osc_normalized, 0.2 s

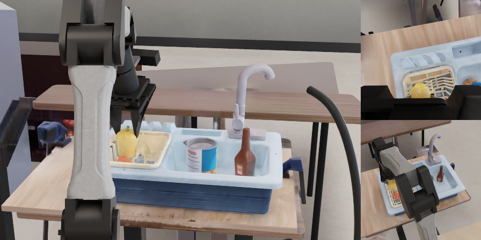R 418 51 109, 37 -8 -93, -19 -98 1, 40. Camera -678 -242 540, 93 15 -34, 16 -99 0

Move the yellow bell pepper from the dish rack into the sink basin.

[-0.007, -0.003, 0.016, 0.004, 0.009, 0.000, 0.07]
